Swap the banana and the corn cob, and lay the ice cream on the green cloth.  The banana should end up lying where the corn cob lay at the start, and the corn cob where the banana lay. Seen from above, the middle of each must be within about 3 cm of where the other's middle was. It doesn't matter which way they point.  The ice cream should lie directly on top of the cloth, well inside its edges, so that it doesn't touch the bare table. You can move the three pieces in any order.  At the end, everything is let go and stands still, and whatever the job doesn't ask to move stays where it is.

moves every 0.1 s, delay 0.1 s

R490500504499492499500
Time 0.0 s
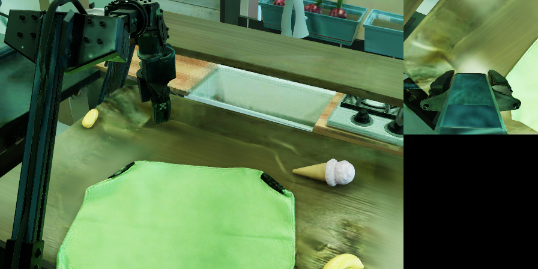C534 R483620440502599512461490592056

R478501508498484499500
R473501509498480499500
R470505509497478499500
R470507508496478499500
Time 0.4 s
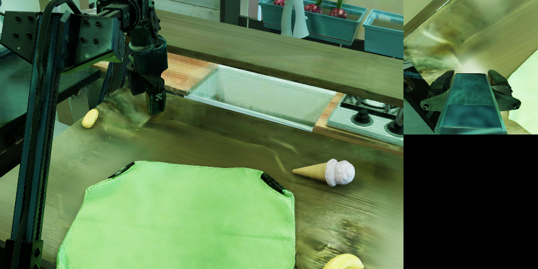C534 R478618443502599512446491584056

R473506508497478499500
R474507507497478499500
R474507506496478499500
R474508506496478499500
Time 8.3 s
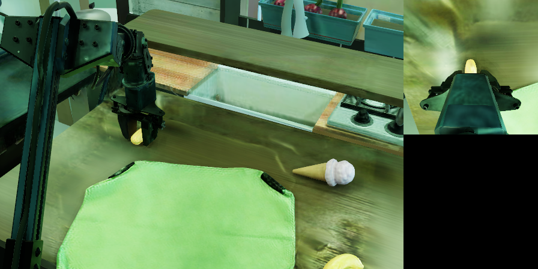C534 R476631437501600504413498550032

R501504498
R501504499
R501503500
R501502500
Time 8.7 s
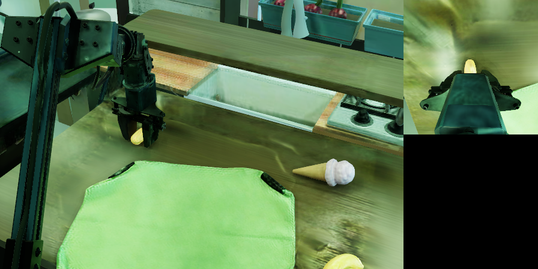C534 R476632437501600504414498550033

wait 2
R500494501
R501486503
R501475502500500500510
R502465501500501500510
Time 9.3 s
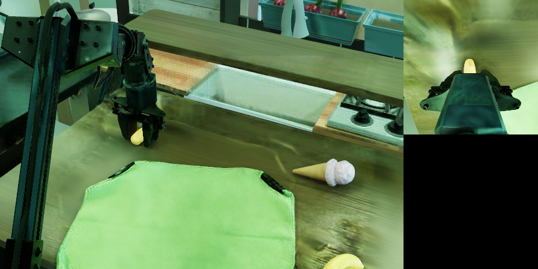C534 R476631436500600502414499551035

R510468490501502500512
R519469483503502499507
R523473478502502499500
R526481475502503500508
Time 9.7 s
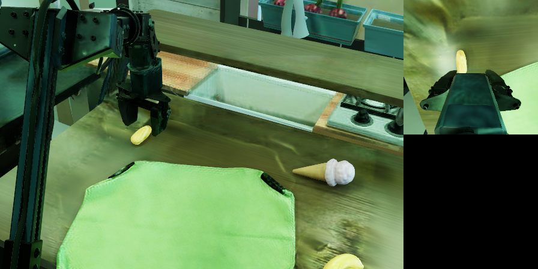C534 R480623432500600500416500554048

R528487472502503499507
R529489471502503499505
R519490482
R520491482502502499500
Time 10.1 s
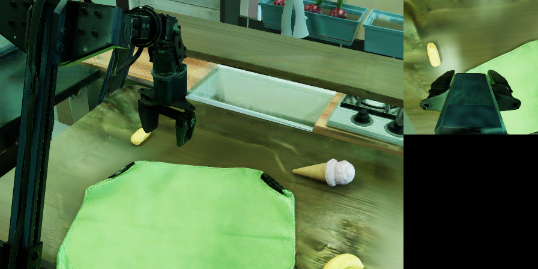C534 R489620422500600500418500557055

R523493477501502499500
R525494471
R520492482
R521492481502503499500
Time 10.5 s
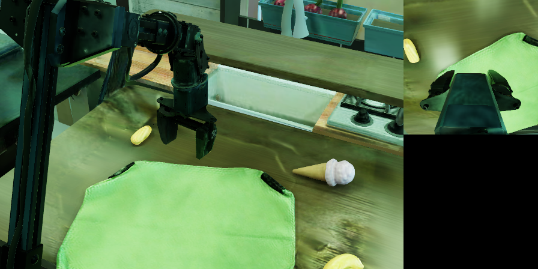C534 R497620414499600500419500559055

R523494476501502499500
R526494471501503499500
R520493481501503499500
R521493481501503499500
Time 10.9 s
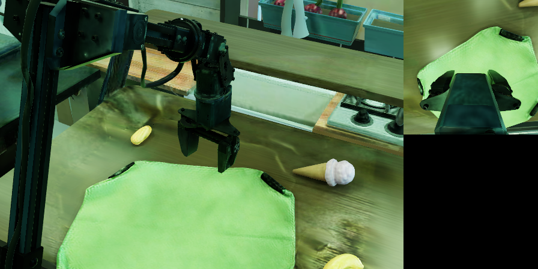C534 R504620406499600500422499562055

R523495475501502499500
R526495470501503499500
R520494479501503499500
R521494479501503499500
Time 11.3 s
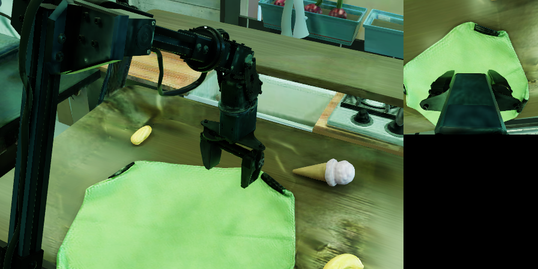C534 R512620397499600500424499565055

R523495475501502499500
R526495471501503498500
R520495479501503498500
R520495478501503499500
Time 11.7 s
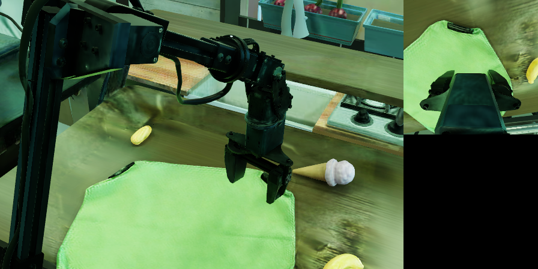C534 R519620389499600500426499567055

R523495474500502499500
R527495469500503499500
R519495478
R519496478500503499500
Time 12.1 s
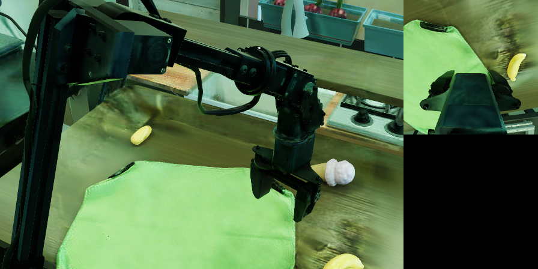C534 R527620381498600500428499570055

R522498475
R523498474500502499500
R519498477500503499500
R514503481
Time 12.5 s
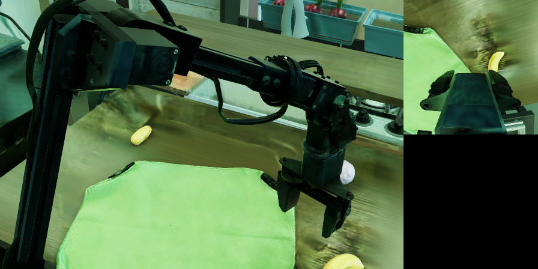C534 R534619373500600502430499572055

R512507486
R510508488499501500500
R509506491
R508504493
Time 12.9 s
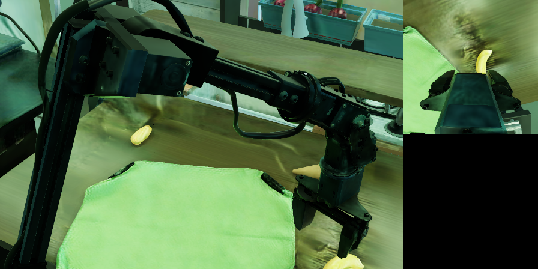C534 R537621369499600501432498573055

R508503493
R507503494
R506503494
R506503494
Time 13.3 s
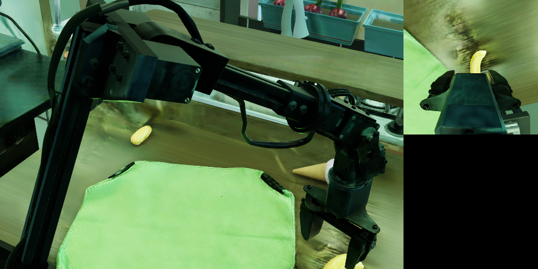C534 R539623366498600501433498574055

R505502496
R504500498
R503499499
R503498500
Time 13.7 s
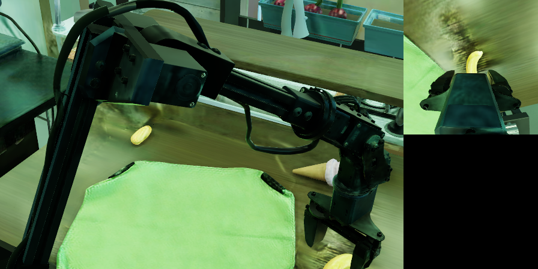C534 R541625365498600501433498574055

R502498500
R502498500
R502498500
hold
hold
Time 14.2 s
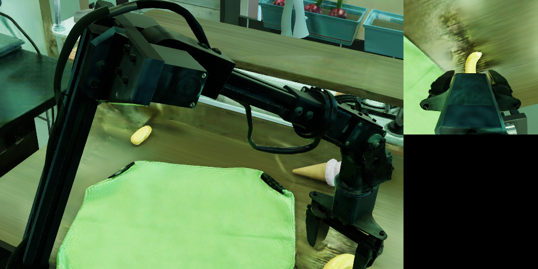C534 R541624365499600501432499573055

hold
R498508503
R497516506
R496522505500501501492
R495525502500501502492
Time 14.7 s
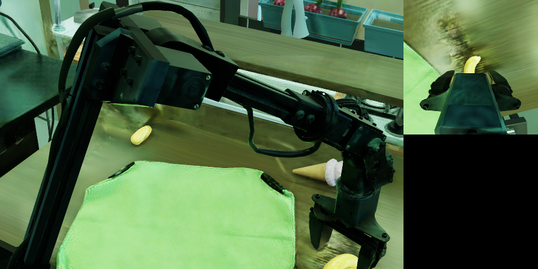C534 R543627366502600502432500573054

R495518501499500502460
R495510500499501502460
R497505501500500501465
R497504501500500501481
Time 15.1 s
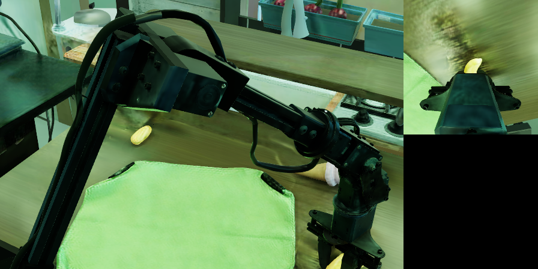C534 R542632366501600501432500573019

R497503501500501501482
R497503501500501501482
R498496502
R500489502
R501476502
R500465502
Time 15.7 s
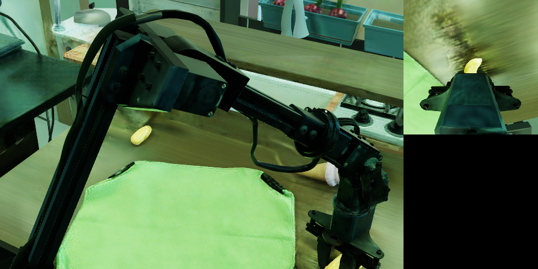C534 R541631365498600500432499573018

R501473503
R502485503501500497490
R500494502
R499495502
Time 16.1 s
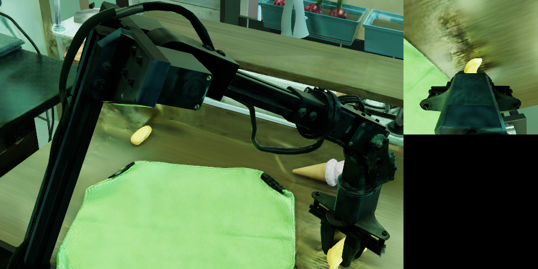C534 R542625365498600500432499573018

R499496502
R499496502
R499497501
R500498500
hold
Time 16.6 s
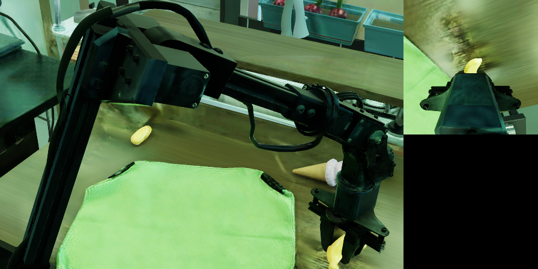C534 R542624366499600501431499573018

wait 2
R492492509
R484484517
R476486525
R472492530501497499490
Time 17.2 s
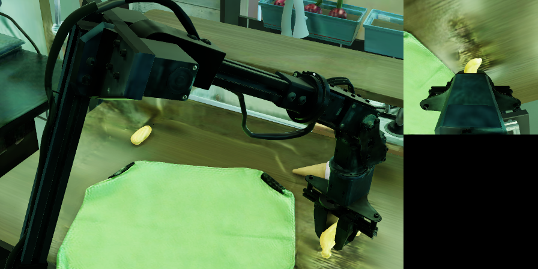C534 R539620369500600501434499575018

R470497531501496500490
R470499532501496500490
R469499532501497500490
R469500533501497499490
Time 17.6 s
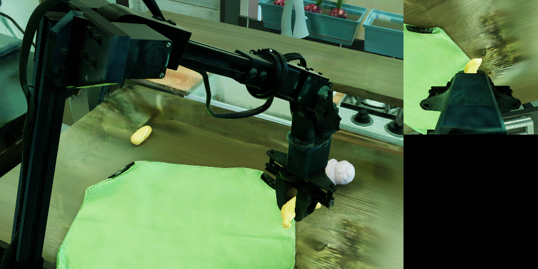C534 R530618378499600500433499574018

R480501522500497499490
R479501523501496500490
R475501526
R471501528
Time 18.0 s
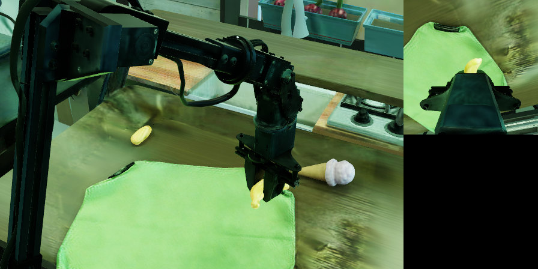C534 R520618387500600501432500573018

R478502521500496500490
R478502522501496500490
R475501526
R471502529
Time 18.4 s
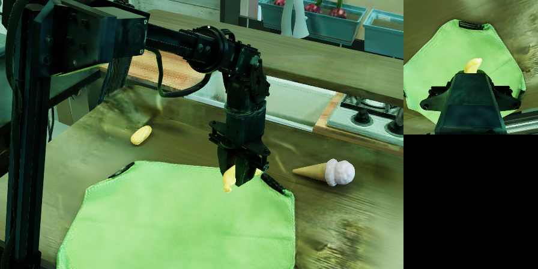C534 R512618395500600501431500573018

R478502521501496500490
R477503521501496500490
R474504525
R471504529
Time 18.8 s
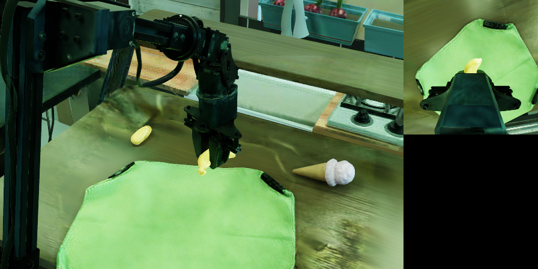C534 R504616403502600503431499572018

R477505521499496501490
R476506520499496502490
R474506523
R470505528
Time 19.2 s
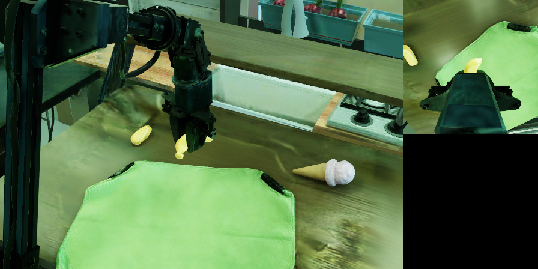C534 R496616412502600505430498571018

R476507519
R476507519499497501490
R473506522
R469506527500498501490
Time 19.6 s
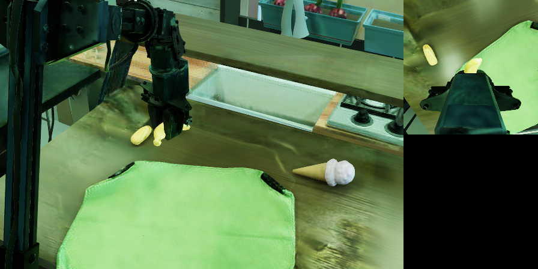C534 R488616420502600505430498571018

R476507518499497501490
R476508517498497502490
R474507522
R470507527
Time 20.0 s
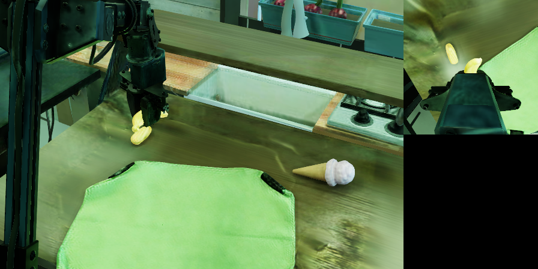C534 R480615428502600506429497570018

R476508518
R476510517499497501490
R474508521
R470507527
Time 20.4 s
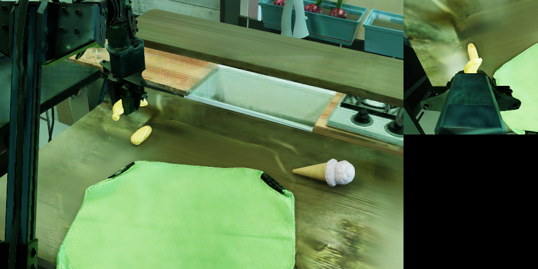C534 R471615436501600507429496570018

R477510516499498501490
R477515516499497501490
R475516520
R473519524
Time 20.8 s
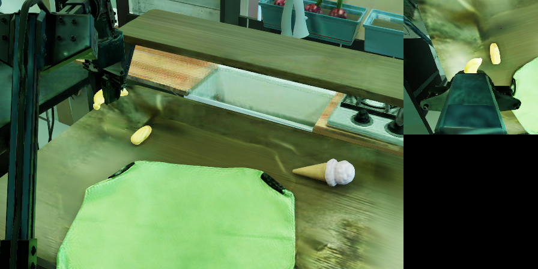C534 R463615444501600508428495569018

R479518514498498501490
R484526508497497501490
R490528506
R491527506
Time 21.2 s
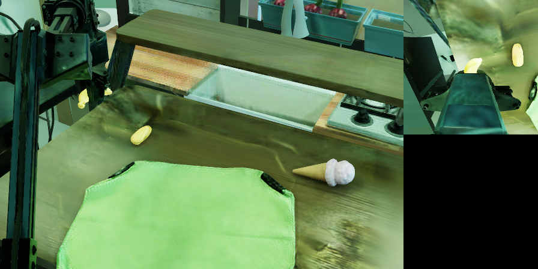C534 R456620450500600508427495568018

R493526503
R493521502
R495517501
R497516501
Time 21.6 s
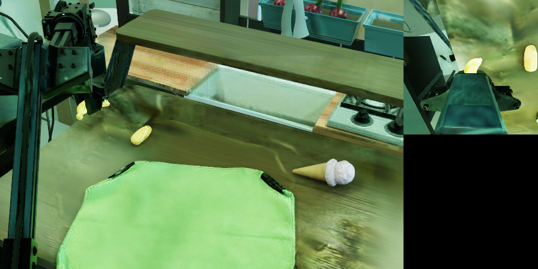C534 R454626451500600506427496568018

R498515500
R499514500
R499514500
R499514500
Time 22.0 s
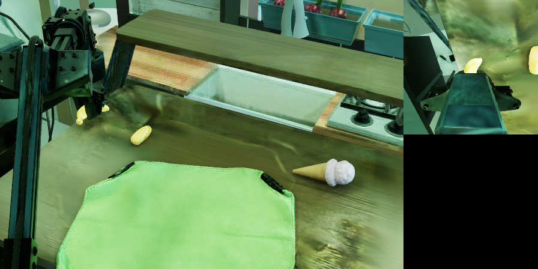C534 R454629452500600507427496568018

R499513499500500501517
R498510499500500501517
R499507498499500501514
R499505499
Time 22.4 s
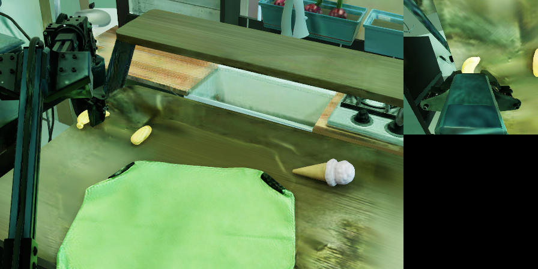C534 R454631452500600507427496568033

R499505499
R499504500
R499503500
R499503500
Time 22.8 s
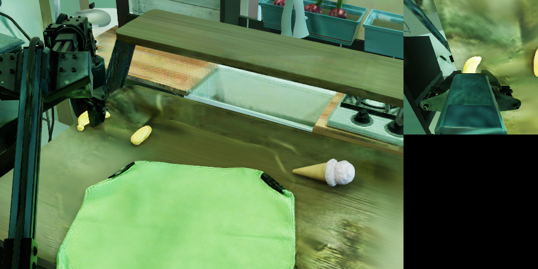C534 R454631452500600507427495568034

R500503500
R500502499
hold
hold
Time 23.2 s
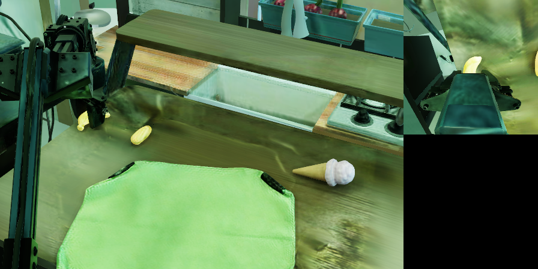C534 R453632452499600507427495568034

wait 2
R500493502
R500486503
R500477502502500500509
R500471500502500500509
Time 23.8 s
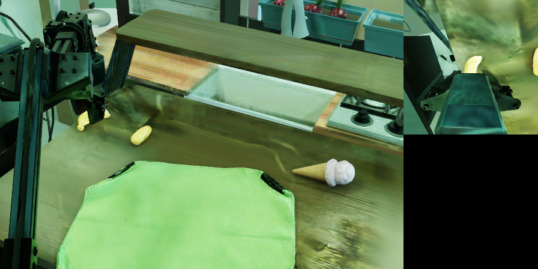C534 R453630452499600507427495568035

R513476491500498499512
R525479485499495499508
R528483484499495499505
R533487484500496500508
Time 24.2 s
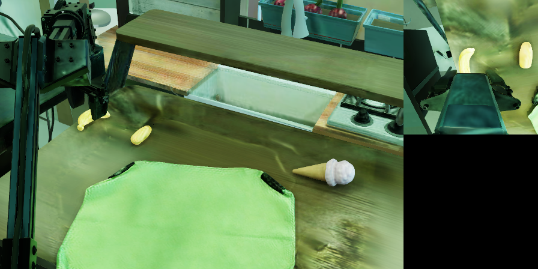C534 R455625448500600503423498564049

R536491483500495500507
R533492484499496500500
R526492489500498499500
R521495492501498499500
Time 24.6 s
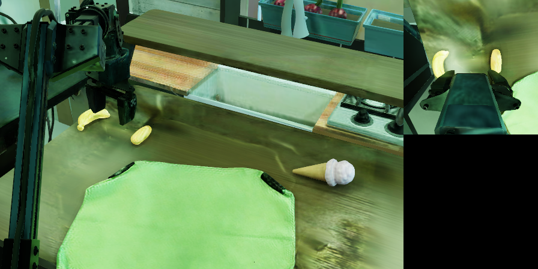C534 R466624442499600500419499558055

R517498492501497500500
R516500493
R514499494501499499500
R513498495501499499500
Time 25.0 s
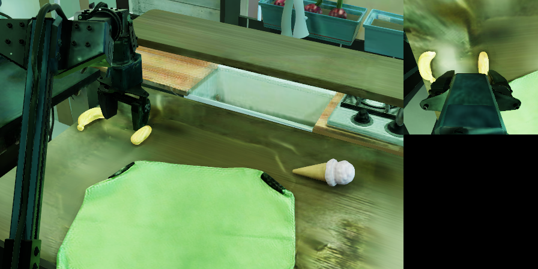C534 R471625439499600500417500555055

R511498495500498500500
R511498496
R511498496501499500500
R511499496
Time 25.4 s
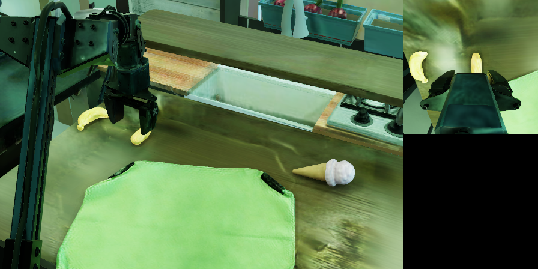C534 R473626438499600499415500553055

R507497498
R505496500
R503496500
R503496500
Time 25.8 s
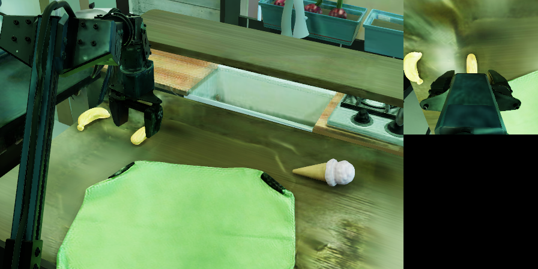C534 R475626437499600499415500553055

R503496501
R503496501
R502497500
R502498500
hold
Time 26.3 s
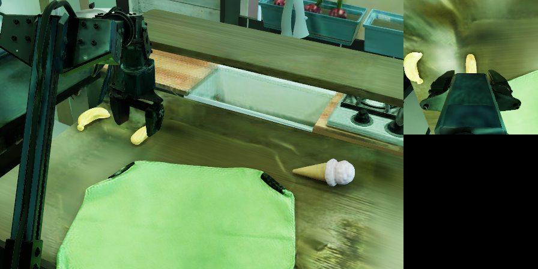C534 R476625437499600500415499553055

hold
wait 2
R501508500
R502517500
R501523499499499500492
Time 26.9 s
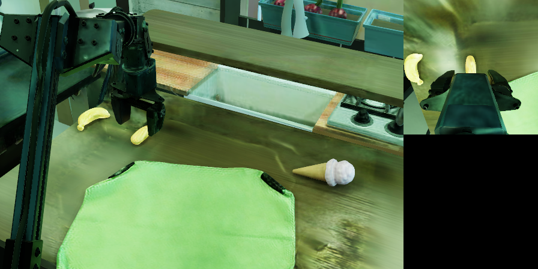C534 R476626437500600502415499553055

R501523499498500500492
R499520497497500500460
R499515497497500500460
R499509498498500500464
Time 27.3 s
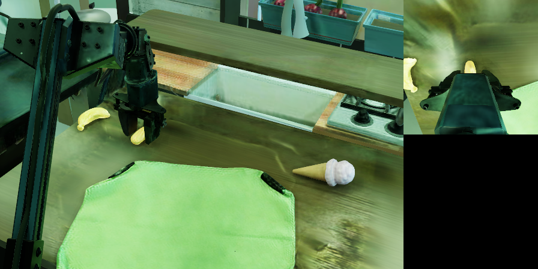C534 R477631438500600503415499552027

R499507499499500500483
R499507499499500500483
R500506498499500500483
R500499499
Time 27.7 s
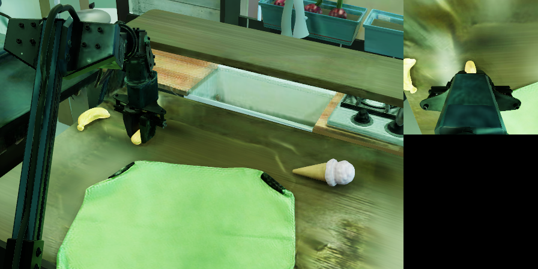C534 R477631438500600503415498552018

R500492501
R500479501
R500468500
R500477501
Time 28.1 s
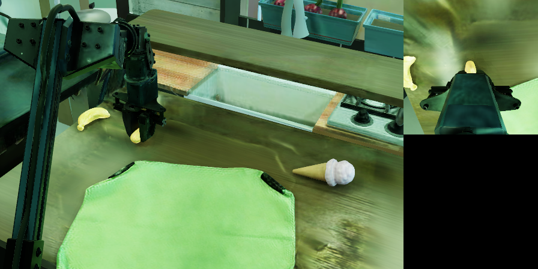C534 R476629437499600499415500552018

R501485503
R500494501
R500497500
R500498500
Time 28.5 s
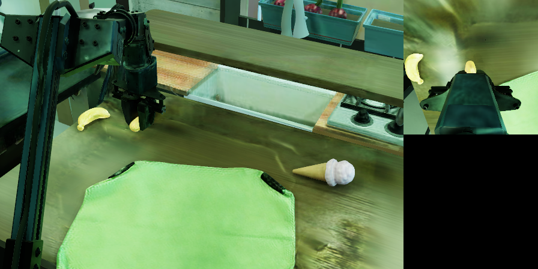C534 R477625437499600500415499552018

R500498500
hold
R507489491500504500490
R515479482500508500490
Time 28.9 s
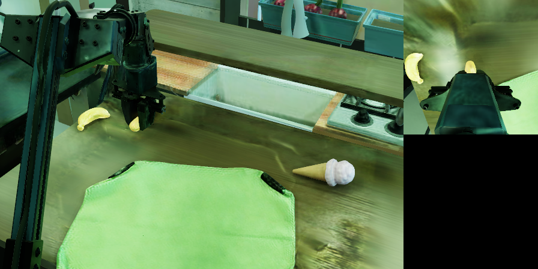C534 R477624437499600500415499552018

R523480474500510500490
R528488471501512500490
R530494469501513500490
R523496478501510499490
